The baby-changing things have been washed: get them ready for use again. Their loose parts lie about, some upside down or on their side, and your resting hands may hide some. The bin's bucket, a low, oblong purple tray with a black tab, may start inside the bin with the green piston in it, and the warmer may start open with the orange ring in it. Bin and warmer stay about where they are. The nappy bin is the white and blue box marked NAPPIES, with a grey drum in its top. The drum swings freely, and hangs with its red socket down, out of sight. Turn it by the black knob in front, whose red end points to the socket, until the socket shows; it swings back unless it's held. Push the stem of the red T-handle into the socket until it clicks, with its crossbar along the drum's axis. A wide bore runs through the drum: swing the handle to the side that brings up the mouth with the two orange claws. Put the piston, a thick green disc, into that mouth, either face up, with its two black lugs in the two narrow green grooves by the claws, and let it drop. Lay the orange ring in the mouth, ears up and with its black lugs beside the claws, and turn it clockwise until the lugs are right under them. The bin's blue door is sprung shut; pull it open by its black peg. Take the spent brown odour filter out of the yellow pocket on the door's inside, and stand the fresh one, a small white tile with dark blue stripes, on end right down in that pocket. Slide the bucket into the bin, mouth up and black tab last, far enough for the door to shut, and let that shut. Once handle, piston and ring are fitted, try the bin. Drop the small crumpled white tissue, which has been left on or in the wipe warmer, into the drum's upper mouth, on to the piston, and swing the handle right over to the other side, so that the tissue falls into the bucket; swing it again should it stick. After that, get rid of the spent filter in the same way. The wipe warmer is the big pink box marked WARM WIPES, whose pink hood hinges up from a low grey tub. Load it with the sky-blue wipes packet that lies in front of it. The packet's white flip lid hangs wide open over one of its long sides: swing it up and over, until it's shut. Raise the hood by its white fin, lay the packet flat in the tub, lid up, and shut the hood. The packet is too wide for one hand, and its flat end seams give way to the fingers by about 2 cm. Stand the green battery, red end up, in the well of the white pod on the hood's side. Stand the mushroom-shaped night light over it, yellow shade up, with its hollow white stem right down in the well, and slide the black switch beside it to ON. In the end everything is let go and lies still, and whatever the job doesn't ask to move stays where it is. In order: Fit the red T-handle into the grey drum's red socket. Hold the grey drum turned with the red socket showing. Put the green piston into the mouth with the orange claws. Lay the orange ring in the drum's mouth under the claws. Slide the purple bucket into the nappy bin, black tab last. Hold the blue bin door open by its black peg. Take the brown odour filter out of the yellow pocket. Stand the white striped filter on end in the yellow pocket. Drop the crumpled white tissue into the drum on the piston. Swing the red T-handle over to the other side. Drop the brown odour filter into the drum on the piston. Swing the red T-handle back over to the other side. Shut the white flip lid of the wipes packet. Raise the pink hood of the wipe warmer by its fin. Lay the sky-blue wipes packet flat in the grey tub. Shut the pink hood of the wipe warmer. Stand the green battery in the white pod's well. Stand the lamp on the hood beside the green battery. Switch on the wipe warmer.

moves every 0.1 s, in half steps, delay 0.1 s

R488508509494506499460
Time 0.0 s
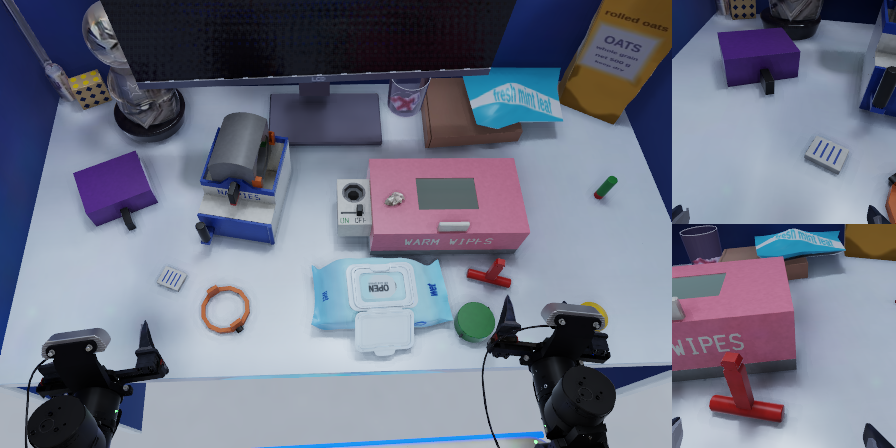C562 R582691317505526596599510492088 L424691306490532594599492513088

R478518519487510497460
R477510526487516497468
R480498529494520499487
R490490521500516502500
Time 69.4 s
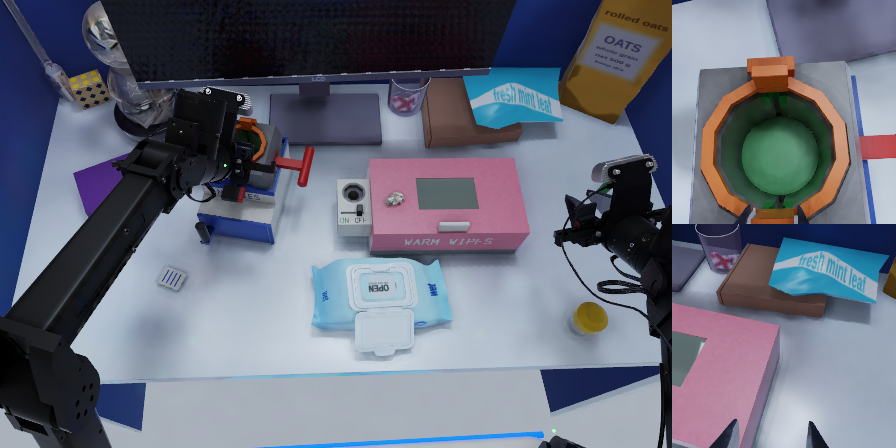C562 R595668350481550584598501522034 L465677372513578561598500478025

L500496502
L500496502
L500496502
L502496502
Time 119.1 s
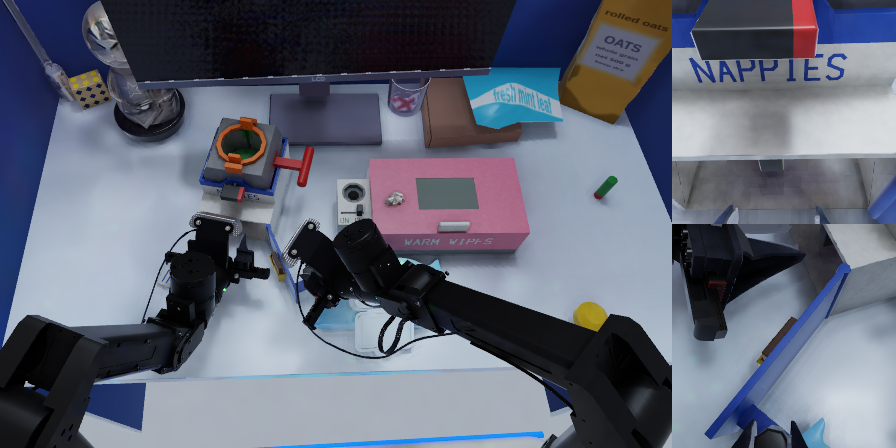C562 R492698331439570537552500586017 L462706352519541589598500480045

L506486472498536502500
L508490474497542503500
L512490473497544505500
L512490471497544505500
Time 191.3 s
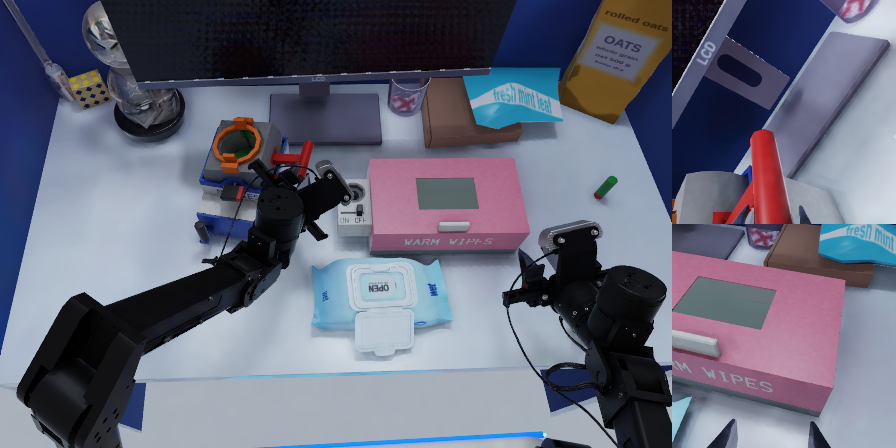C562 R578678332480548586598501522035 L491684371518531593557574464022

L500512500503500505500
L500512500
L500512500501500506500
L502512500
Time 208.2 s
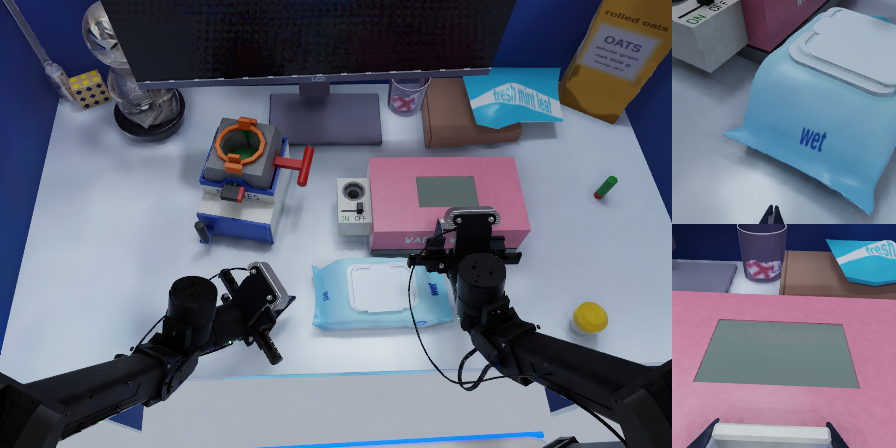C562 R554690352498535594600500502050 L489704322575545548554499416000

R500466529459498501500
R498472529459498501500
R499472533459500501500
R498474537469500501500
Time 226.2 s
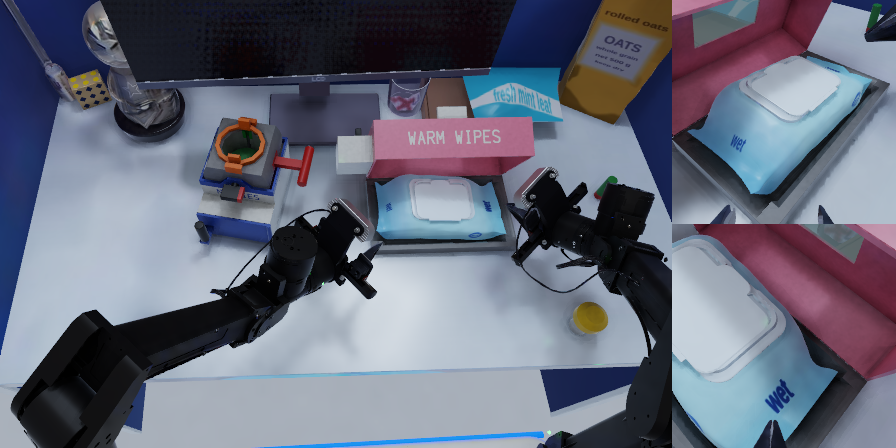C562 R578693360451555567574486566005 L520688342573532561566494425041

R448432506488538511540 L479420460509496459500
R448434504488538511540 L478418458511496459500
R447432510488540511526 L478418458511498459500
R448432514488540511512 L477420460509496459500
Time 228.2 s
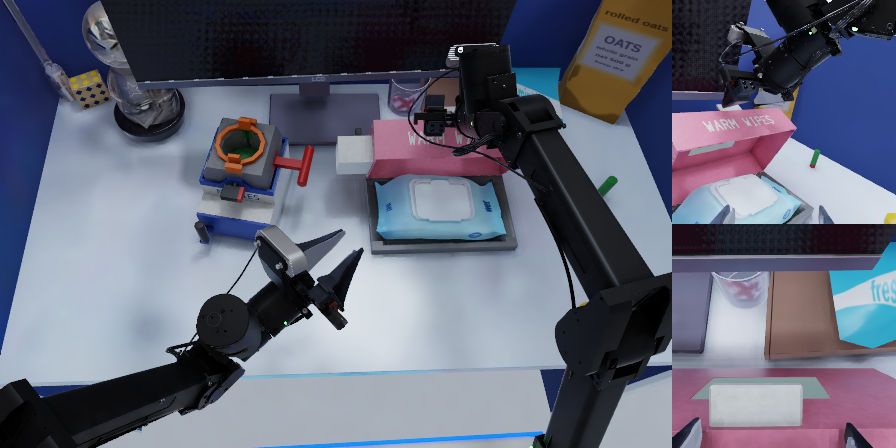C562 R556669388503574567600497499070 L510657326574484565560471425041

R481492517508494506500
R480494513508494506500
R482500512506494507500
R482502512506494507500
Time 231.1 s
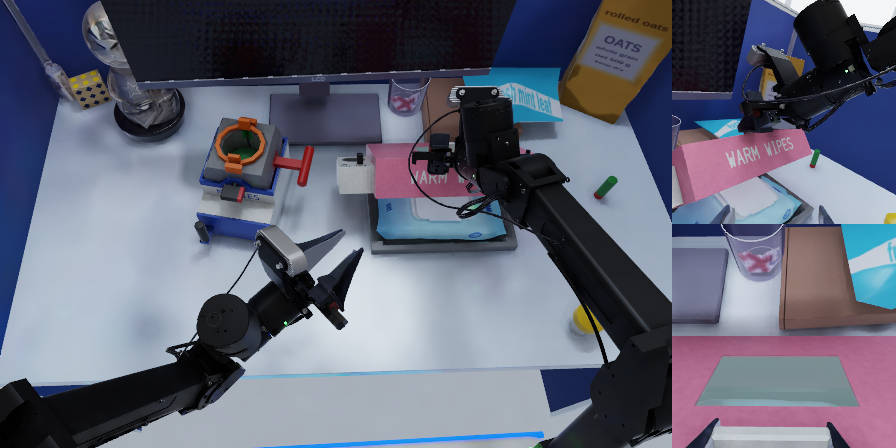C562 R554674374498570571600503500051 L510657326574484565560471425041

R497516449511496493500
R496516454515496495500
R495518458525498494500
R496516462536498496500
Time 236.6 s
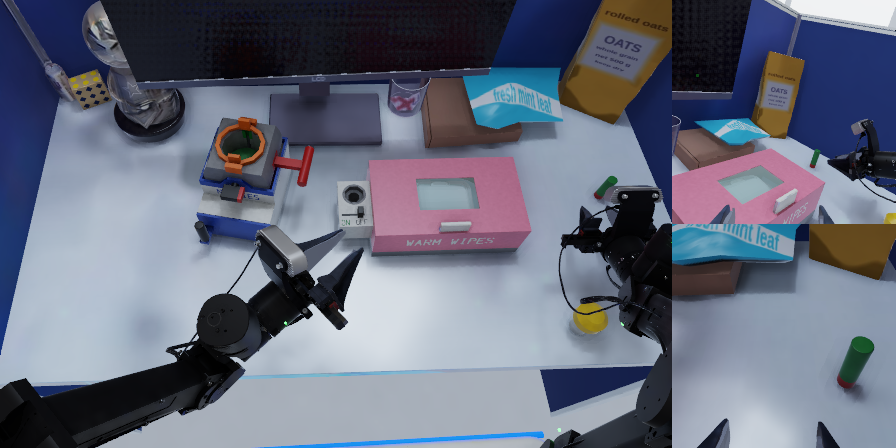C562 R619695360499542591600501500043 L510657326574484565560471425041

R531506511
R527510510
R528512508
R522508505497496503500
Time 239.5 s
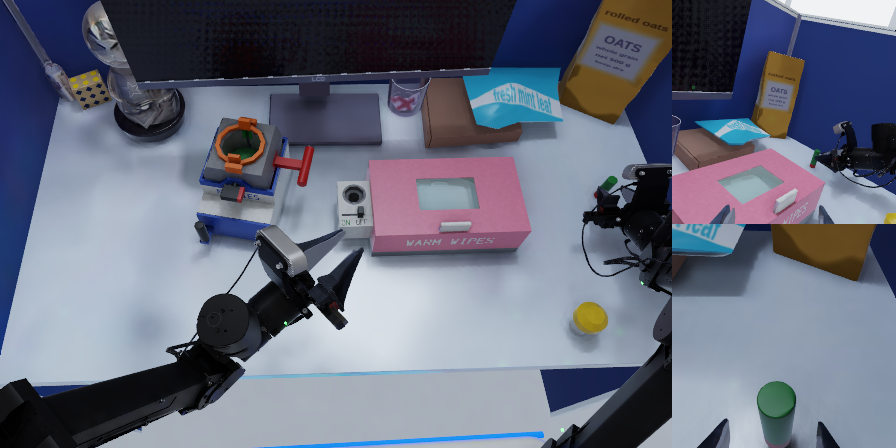C562 R633705376496543590600502504043 L510657326574484565560471425041

R502504516
R502504516
R502504516
R503500512
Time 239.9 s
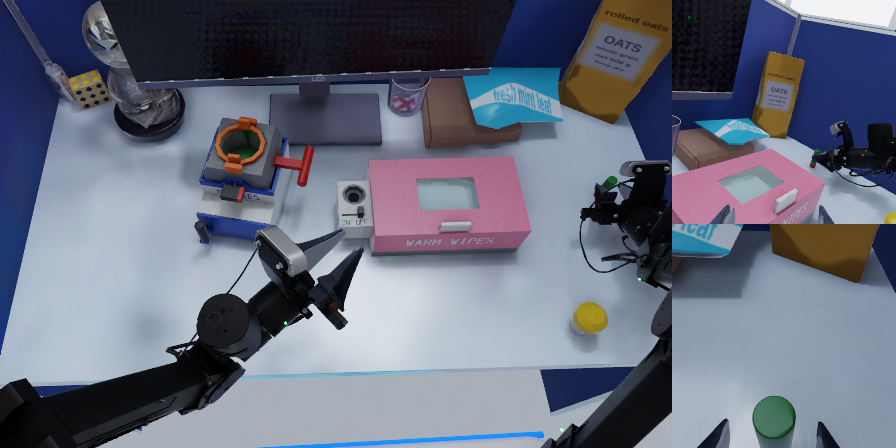C562 R633706379496543590600501504043 L510657326574484565560471425041

R501500506
R503498503
hold
R502498502502504498465
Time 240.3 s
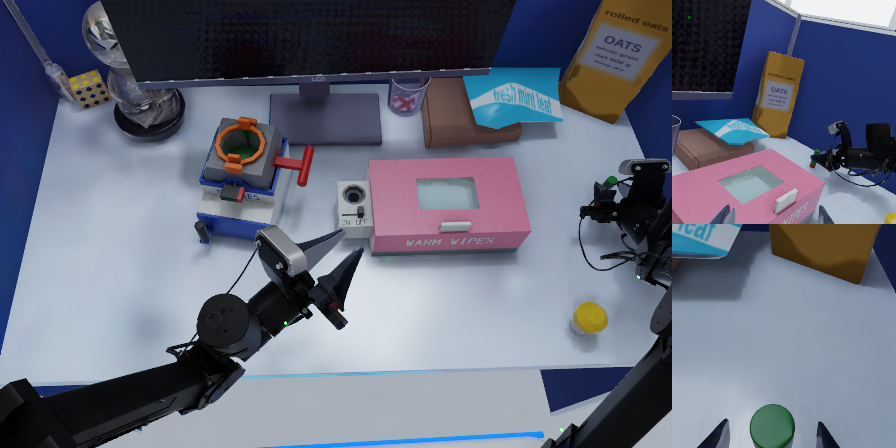C562 R633706380496543590600501503043 L510657326574484565560471425041

R502498502502504498465
R500500500500502498478
R500500500500500500491
R500500500500500500491
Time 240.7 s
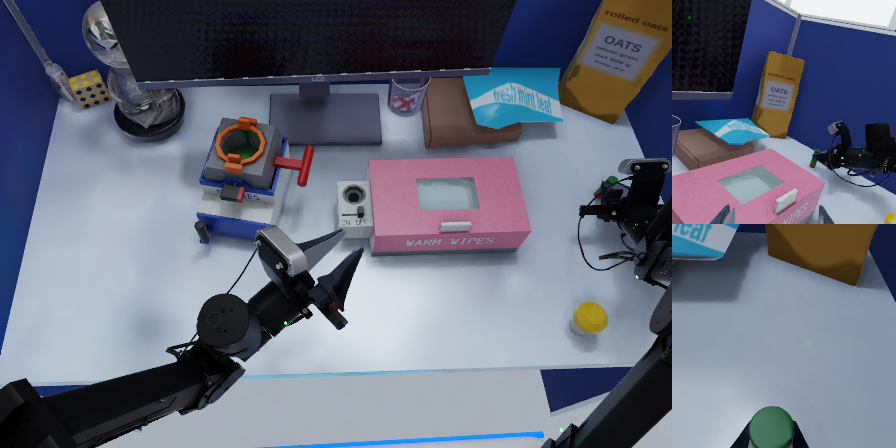C562 R634706380498543590600501502018 L510657326574484565560471425041

R500498500500500500491
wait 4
R496470499
R491440496498500502490 L498500502
R472428492496498511490
R452436488492498520490
R456468487492498518490
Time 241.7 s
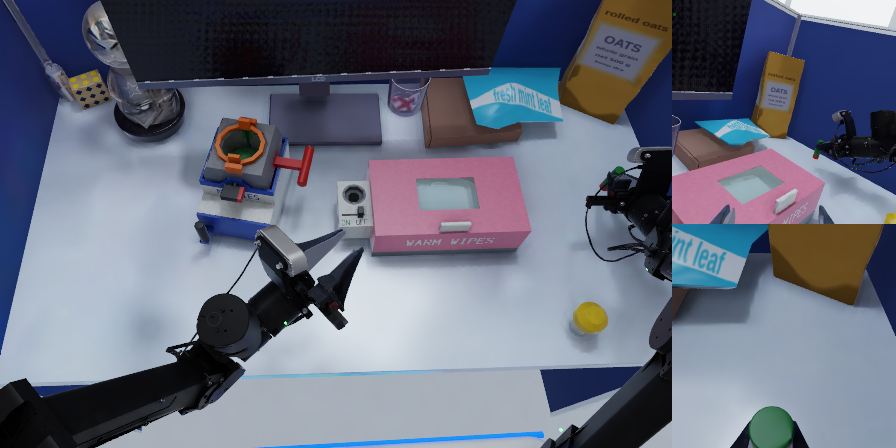C562 R631696379497544590600504502018 L510657326574484565560471425041

R449476485490496521490
R440478481488498527490
R434474480486496530490
R428474479486496530490
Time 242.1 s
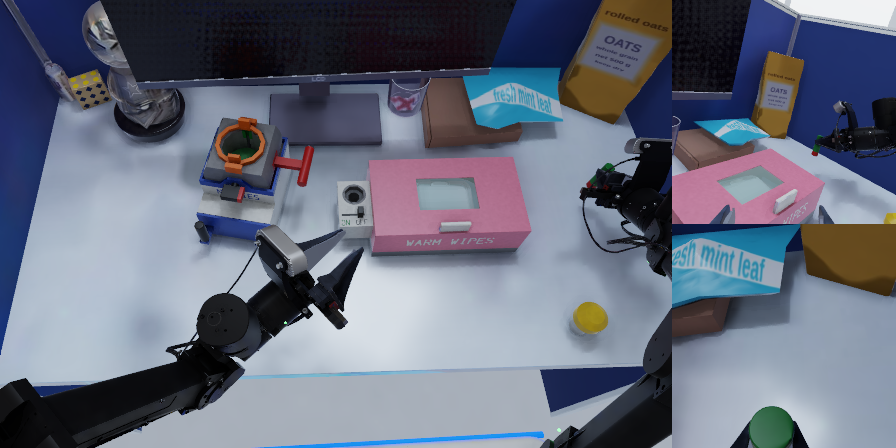C562 R621690376490549587598518502018 L510657326574484565560471425041

R429476475484498530490
R434474478488498529490
R431476477486496530490
R429478475485496532490
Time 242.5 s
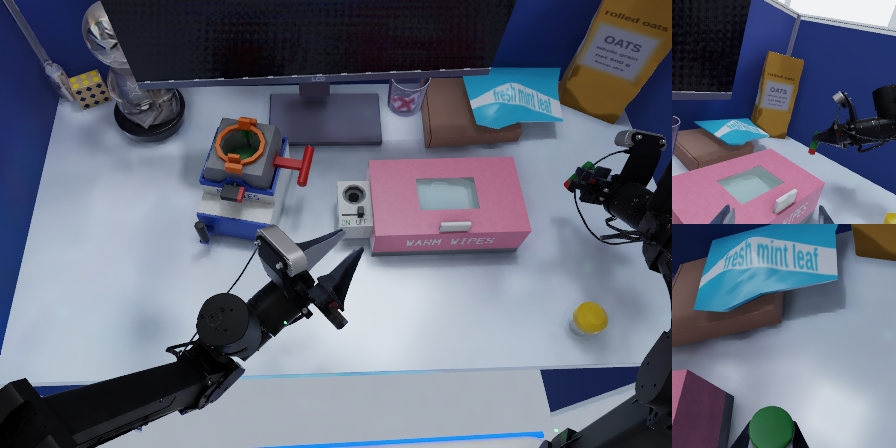C562 R609685372480553582594534501018 L510657326574484565560471425041

R431476477486496530490
R432474478488498529490
R429474477489498531490
R431476477488496529490
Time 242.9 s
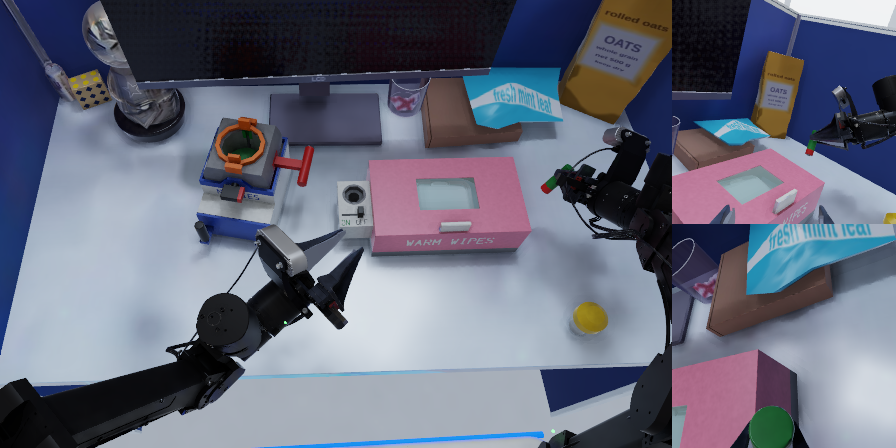C562 R597681368470556577587550498018 L510657326574484565560471425041

R433480474486496530490
R430478473485496532490
R431478475486496530490
R430480473487496532490
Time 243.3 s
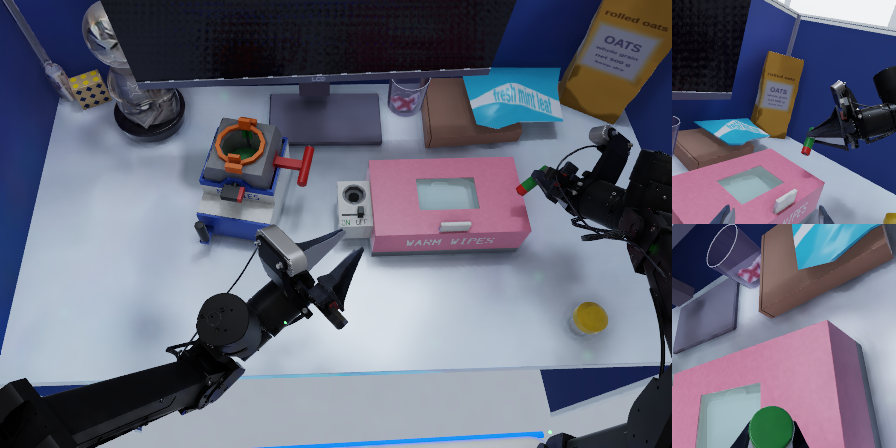C562 R585676364459555573576564495018 L510657326574484565560471425041

R428482471485498532490
R432480472486498530490
R432480472486496530490
R430480471485496532490
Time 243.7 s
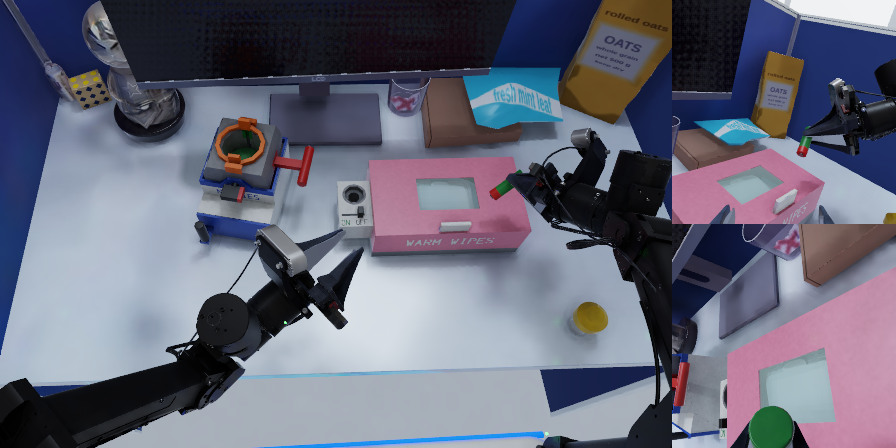C562 R572672359449552568564576490018 L510657326574484565560471425041

R435484474484496530490
R435482474485496532490
R432480472483498535490
R442480478488498529490
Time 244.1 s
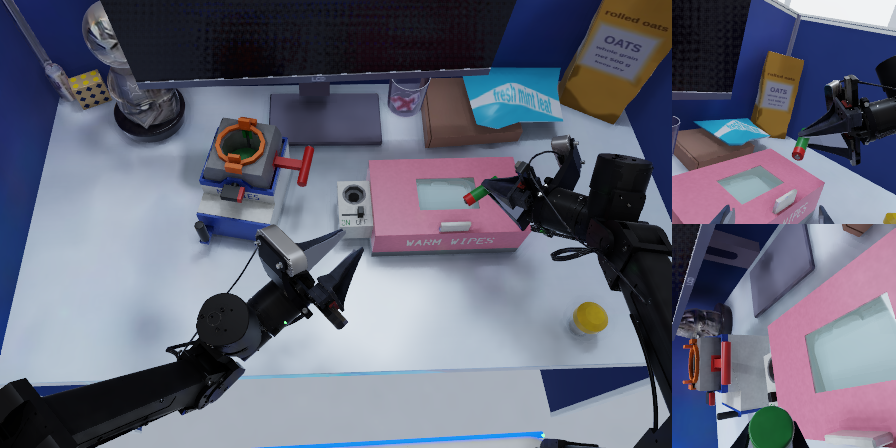C562 R560670354438549562549585482018 L510657326574484565560471425041

R442478478489496531490
R437478475486496536490
R451482482490496529490
R453480484490498529490
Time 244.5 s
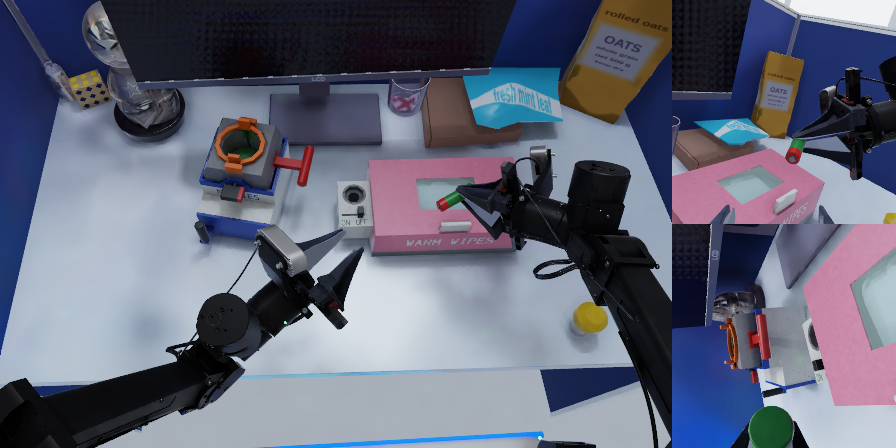C562 R549667350429541557532591475018 L510657326574484565560471425041

R447480481487498534490
R437476475483494541490
R441474476483494543490
R464482486490498529490
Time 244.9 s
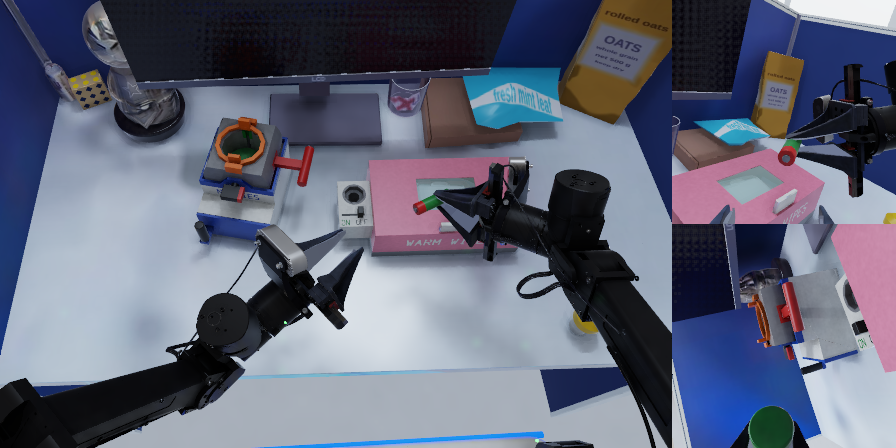C562 R540664346421531553513593465018 L510657326574484565560471425041

R469482489492498526490
R469482489492498526490
R464484486492496526490
R477486491496498517490
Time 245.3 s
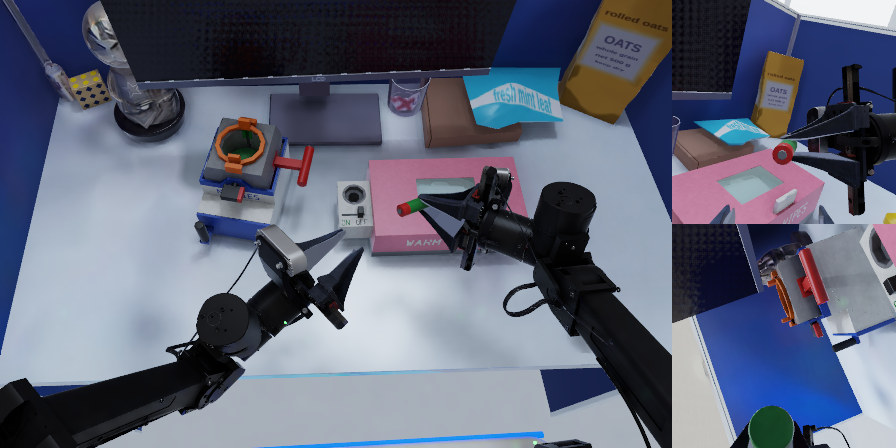C562 R533662343416521551498591459018 L510657326574484565560471425041

R482488494497498513490
R485490495495498513490
R482492494495498513490
R485492495497498513490
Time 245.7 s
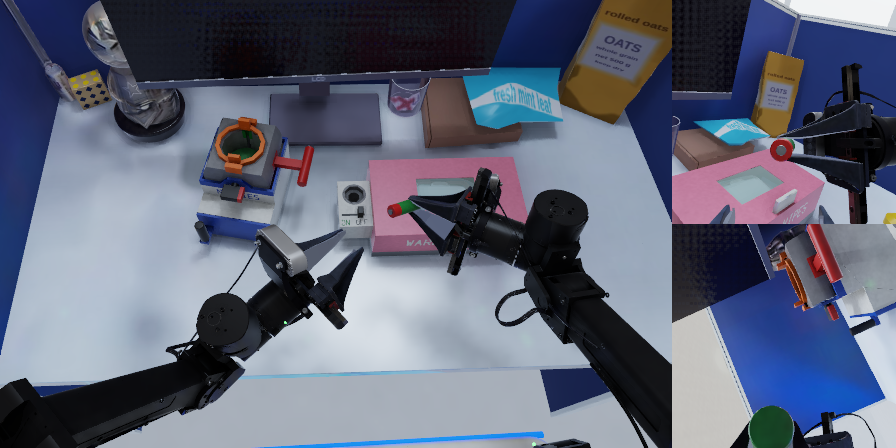C562 R530661342414515549490589455018 L510657326574484565560471425041

R485494495496500511490
R485494497496500511490
R487494497496500511490
R494496499499500506490
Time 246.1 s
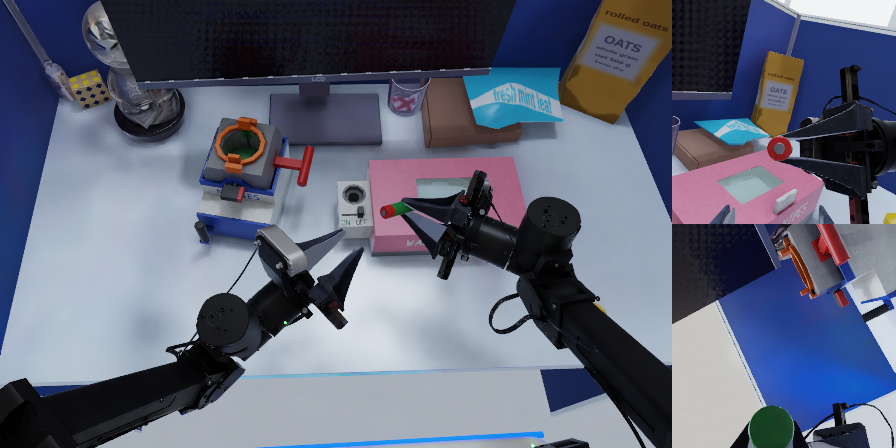C562 R527660340413511548484586452018 L510657326574484565560471425041

R498498502
hold
hold
hold
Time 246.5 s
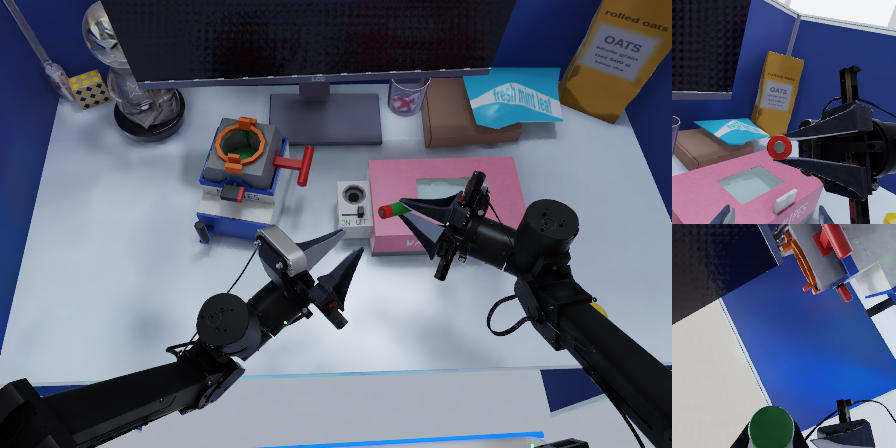C562 R526660340413509548482585451018 L510657326574484565560471425041

hold
hold
hold
L520498516
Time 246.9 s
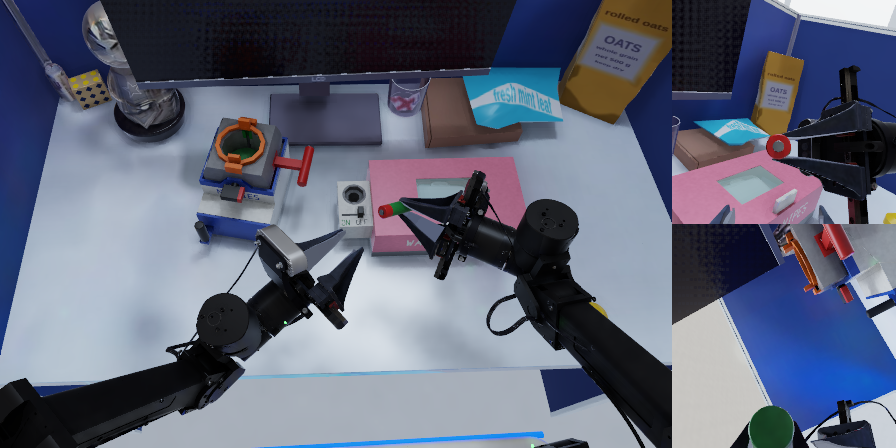C562 R526659340413509548482586452018 L510657326574484565560471425041

L537494529498500498500
L535496527
L528496522
L523496521
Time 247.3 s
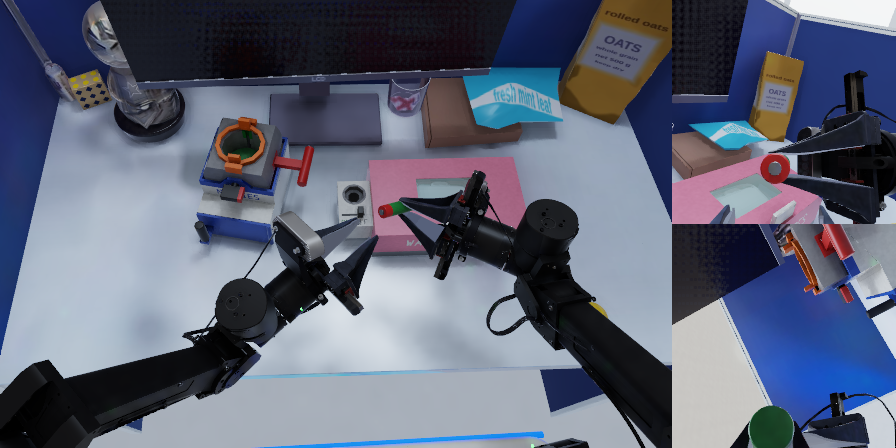C562 R526659340413509548482586452018 L516657331574484565559471425041

L521496520
L518496516
L515498513
L508498508
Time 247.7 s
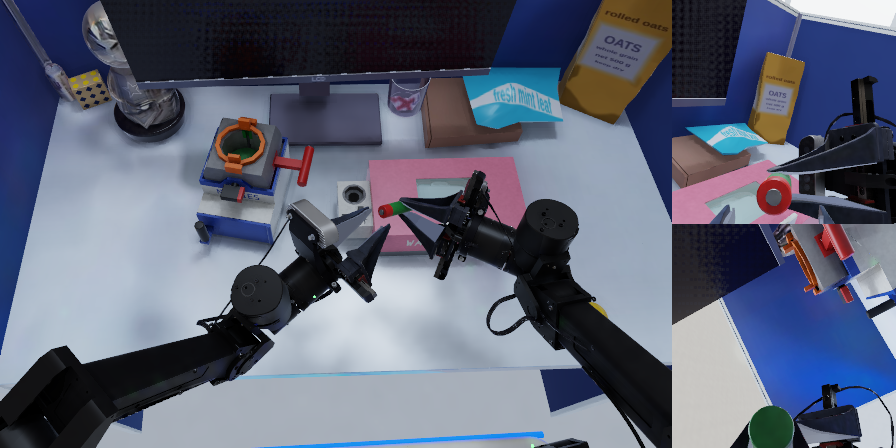C562 R526659340413509548482586452018 L520656334574484565559470425041

L508498506
L510496508
L510498510
L510498510
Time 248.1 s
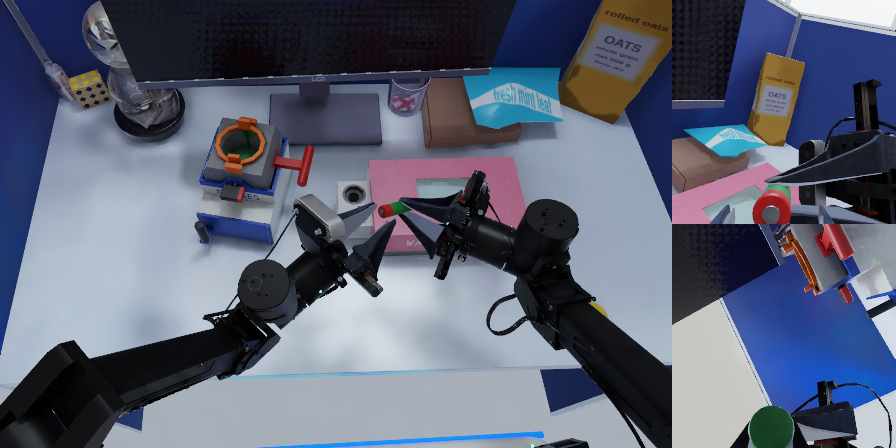C562 R526659340413509548482586452018 L522655336574484565559470425041

L506498507
L503498503
hold
hold
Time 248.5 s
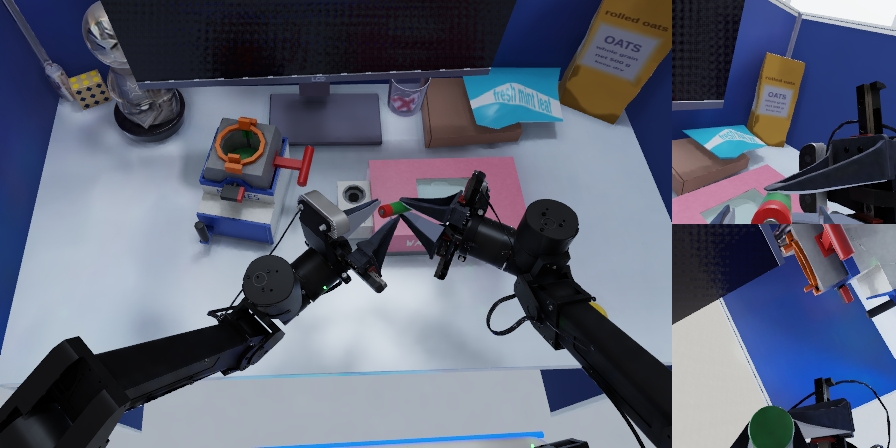C562 R526659340413509548482586452018 L523655337574485565559470425041

L500500500500498500466
L500500500500498500466
L500500500500500500479
L500498500500500498491
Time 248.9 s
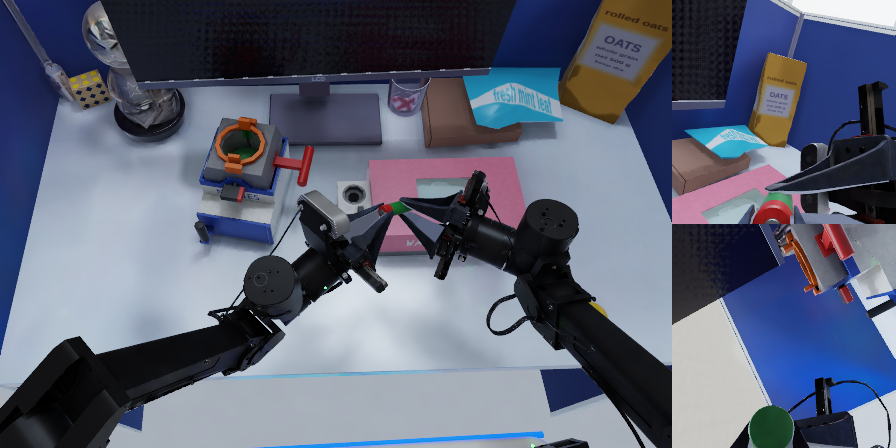C562 R526659340413509548482586452018 L523655337574485566560470426017

L500500500500500500491
L500500500500500500491
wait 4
R500500500500500500516
R500500500500500500516
R500500500500500500512
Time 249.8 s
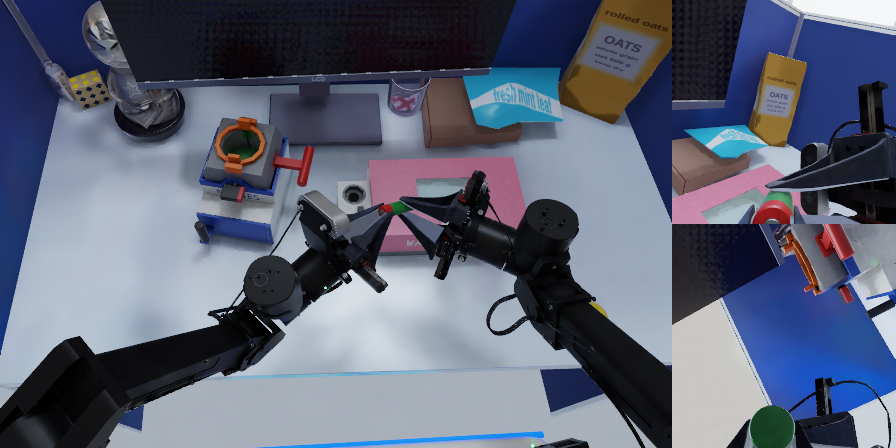C562 R526659340413509548482586452026 L523655337574485566560470426017

hold
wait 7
R526498486
R551496472
R543500472
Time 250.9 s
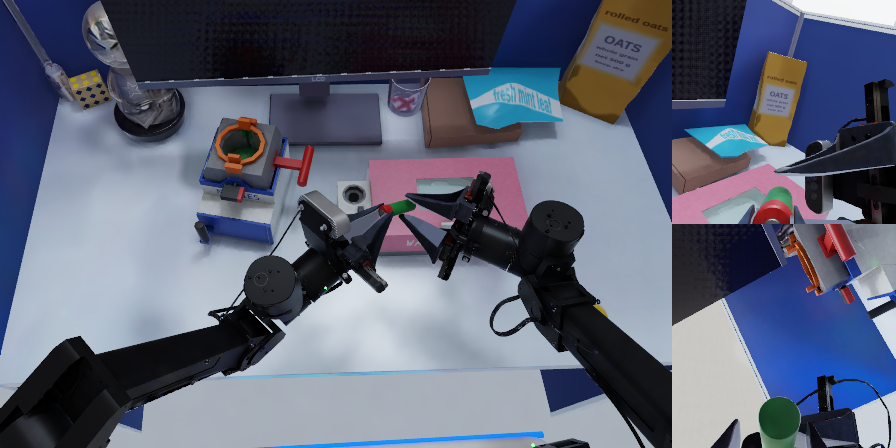C562 R530659339413508549482586453032 L523656337574485566560470426017

R540512470500498490540 L488502492
R550520468501496479540 L476506485498498502490
R558528466503496469532 L474510494492496508490
R552536468506496462513 L477514509487492513490
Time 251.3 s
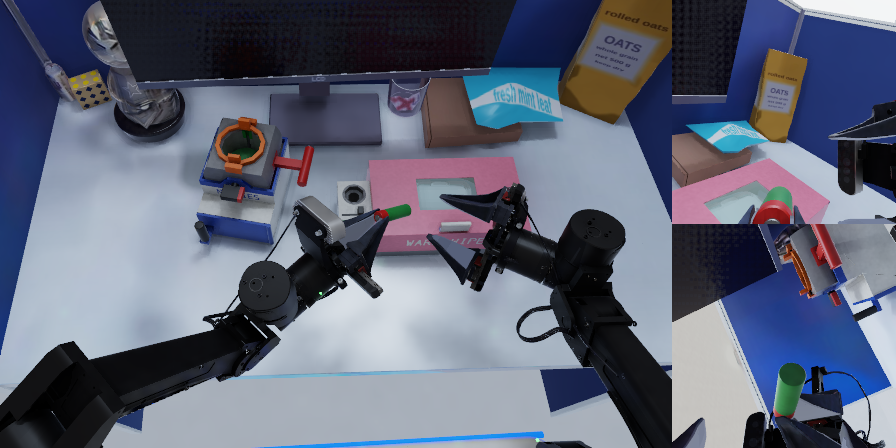C562 R540659335414514550489589455070 L521656335574486566560470426017

R550540466507494459500 L482530529479488523490
R552540466507494459500 L486536540474486528490
R552540466507494459500 L490536545472484531490
R549538464507494459500 L490538545470484531490
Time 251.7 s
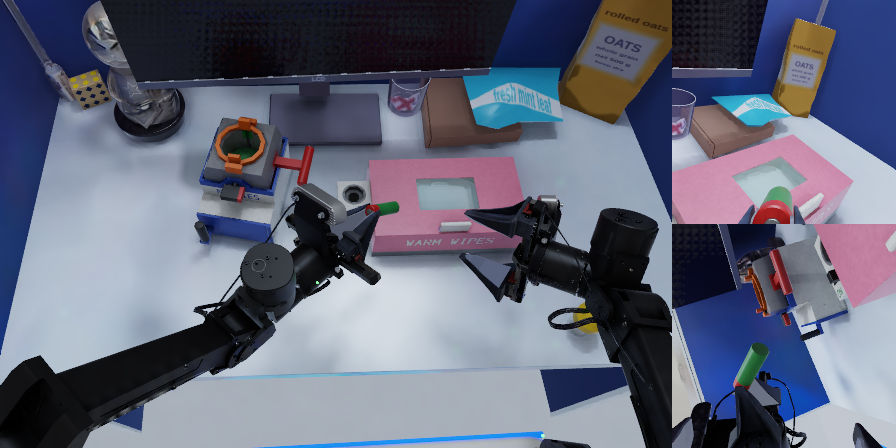C562 R550665330420532550512591460078 L518660340570504571569469434017

R552538466509494457500 L490540545471484533490
R552536466509494457500 L488546548469484534490
R552534466509496459500 L488546546469484534490
R552534468507496459500 L487544544469484534490
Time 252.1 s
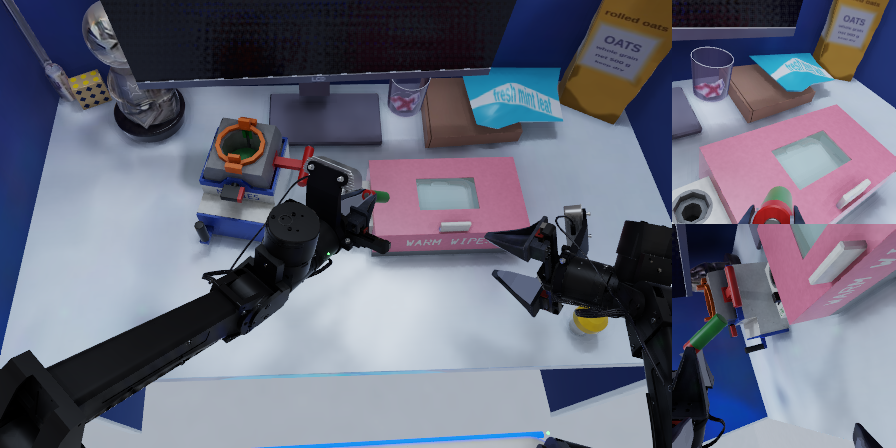C562 R561671325430549552537587467078 L518665349560529575580472447017

R553532470507496459500 L487542542469484534490
R552534468507494459500 L485544542469484534490
R552532468507494459500 L483546543469484534490
R552534468507496459500 L483544541468484532490
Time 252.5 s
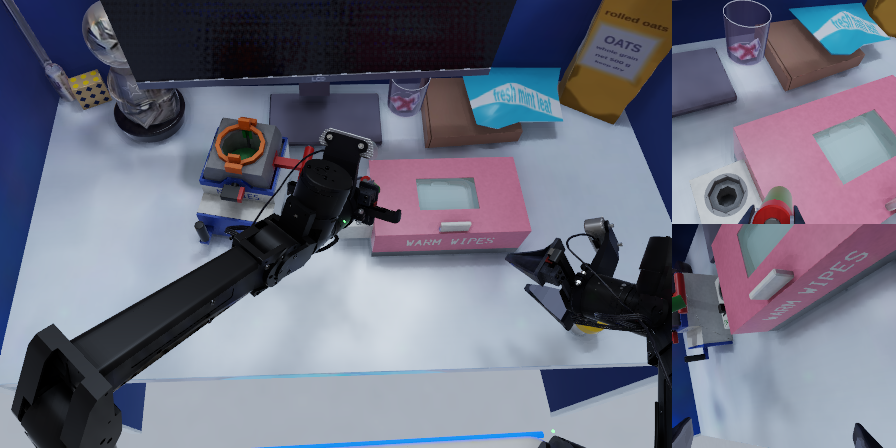C562 R571676321444562555559576473078 L517670358545552572589480458017

R550534468507496459500 L482544539466484532490
R550534468506496462500 L482542537467484534490
R552534468506496462500 L478546532469484534490
R552534468506496462500 L478550528470486531490
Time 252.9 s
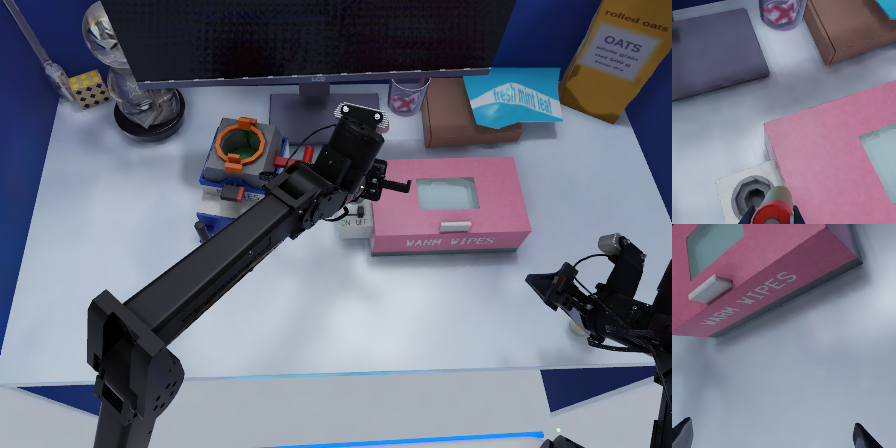C562 R582681316462571559578559479078 L517676367528571564595490469017

R551534470508496461500 L479554515479490523490
R551532472508496461500 L478558501485492516490
R554530474509496459500 L485534499494496508490
R554530474509496459500 L492512500
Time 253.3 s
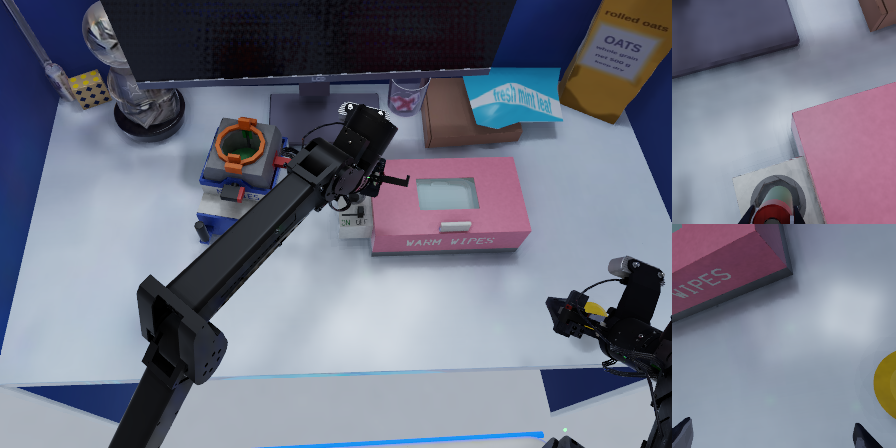C562 R592687311480575563591539482078 L515684370516581556597498475017

R548528475508494463500 L494504501
R541524481505494468500 L494502501
R533520484504496474500 L494500501
R518512490503498485500 L492500500
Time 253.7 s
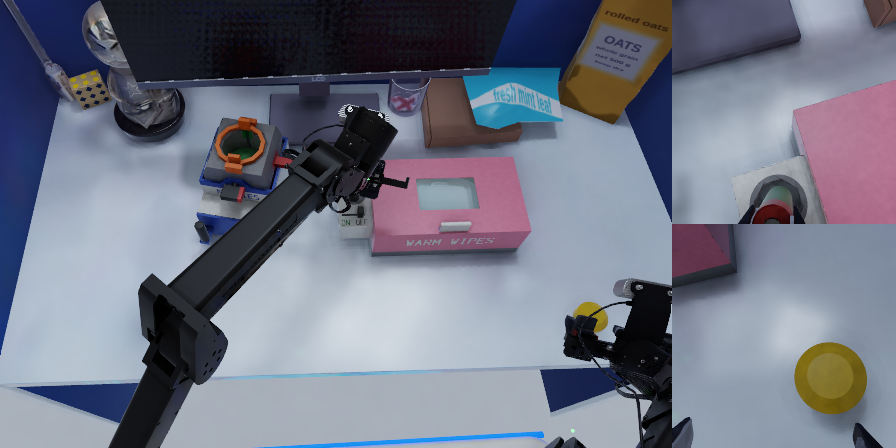C562 R602691307497574567597517486078 L515685370516581556597498475017

R512510491502498489500 L494502499
R512512491502498491500 L496502499
R512514491502498491500 L496498501
R509512494503498493500
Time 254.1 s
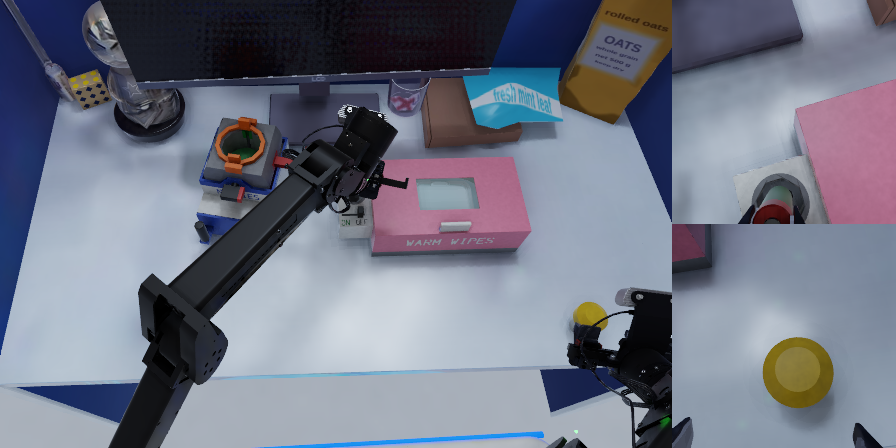C562 R606693305504573568599508486078 L514685370515581556597499475017

R507508496503498493500
R507508494503498493500
R507510494503498493500
R503508495
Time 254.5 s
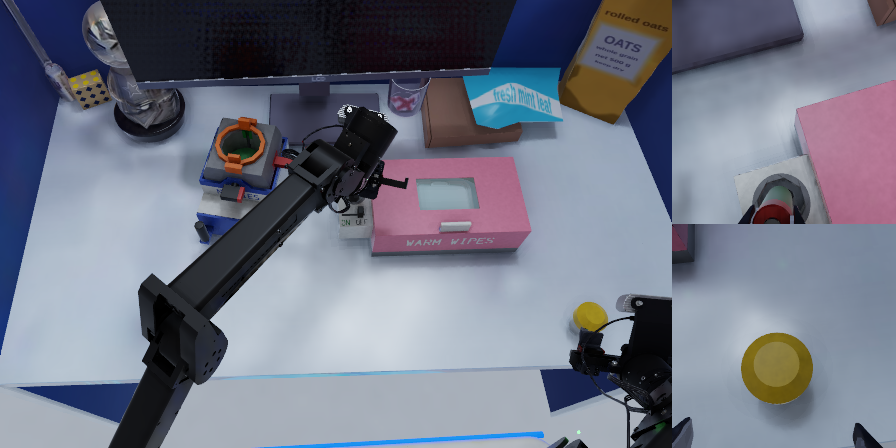C562 R608694304509572569599501487078 L514686370515581556597499476017

R498506498
R494504501
R492504502
R492504502
